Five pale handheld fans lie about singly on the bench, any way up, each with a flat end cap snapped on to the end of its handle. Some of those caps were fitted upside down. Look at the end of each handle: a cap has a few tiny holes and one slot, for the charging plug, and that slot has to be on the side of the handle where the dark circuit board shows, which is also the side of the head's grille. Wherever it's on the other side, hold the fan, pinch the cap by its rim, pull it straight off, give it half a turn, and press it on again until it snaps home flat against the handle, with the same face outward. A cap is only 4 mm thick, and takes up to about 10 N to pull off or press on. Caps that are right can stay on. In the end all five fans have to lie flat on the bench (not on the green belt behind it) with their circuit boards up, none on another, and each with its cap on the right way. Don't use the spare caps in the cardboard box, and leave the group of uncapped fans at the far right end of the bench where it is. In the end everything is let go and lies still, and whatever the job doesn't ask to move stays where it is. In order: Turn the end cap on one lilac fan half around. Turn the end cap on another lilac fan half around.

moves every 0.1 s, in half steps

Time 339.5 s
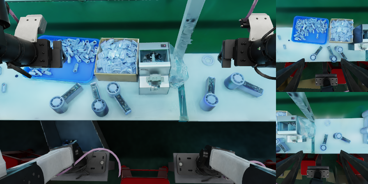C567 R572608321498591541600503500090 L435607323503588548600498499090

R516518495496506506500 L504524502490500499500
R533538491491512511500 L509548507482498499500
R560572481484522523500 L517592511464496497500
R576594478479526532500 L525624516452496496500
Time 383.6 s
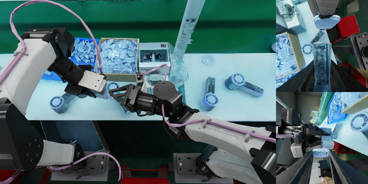C567 R477634304405517528520598508039 L462642308544589485469500405030

R508524499623474450500
R506520499647470442500
R506520499660468439500
R506518499668468438500
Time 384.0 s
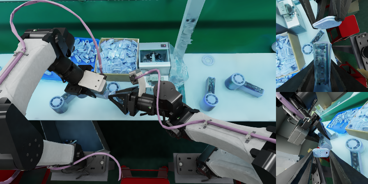C567 R478634305406520527533572561039 L462642308544589485469500405030

R504516498672466436500
R504518498672466436500
R504518496674466436500
R502520498674466436500
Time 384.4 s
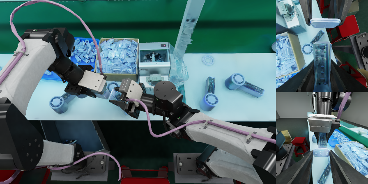C567 R478632306407522530529493596039 L462642308544589485469499405030

R502522498674466434500
R498522502674468436500
R496524502674468436500
R492526503649472442500
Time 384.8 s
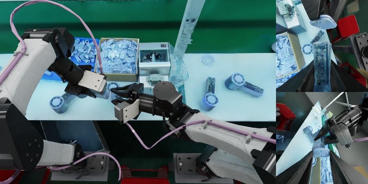C567 R477631305408521533498414551039 L462642308544589485469499405030

R490528505625476450500
R492524505581484467500
R495518508548490480500
R495510508525496490500
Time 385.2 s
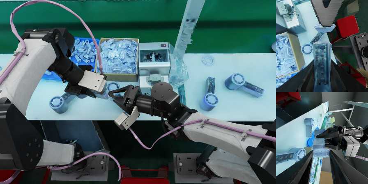C567 R476632304409522534481402511039 L462642308544589485469499405030

R496510506513498493500
R498512506506500495500
R498514506
R498510506
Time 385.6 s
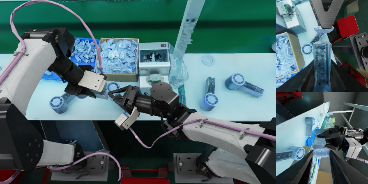C567 R476633304409522535479403507039 L462642308544589485469499405030

R498504504
hold
hold
hold
